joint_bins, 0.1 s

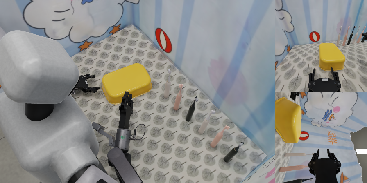R joints 26 43 -95 -109 -65 46 -33, 311 56 193, 68 67 29, -39 0 92, 34. L joints 7 81 77 -112 -37 -47 42, 273 293 44, 91 -23 -34, -24 -97 0, 69. Camera 12 -403 1118, 32 42 -85, 80 -60 0

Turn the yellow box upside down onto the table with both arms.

125 128 131 128 126 126 129 123 128 131 128 124 128 128 129 255
